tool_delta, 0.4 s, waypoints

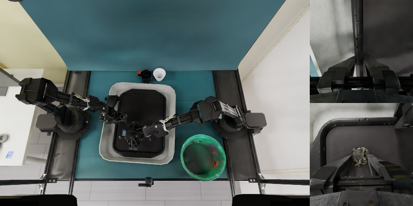R -152 1040 222, -56 83 4, 7 0 100, 30. L -229 1044 316, 12 99 -1, 99 -12 -5, 16. Camera 1065, 0 92 39, 100 0 0

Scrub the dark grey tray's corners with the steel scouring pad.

R479518491499499501470 L499498502500499500484
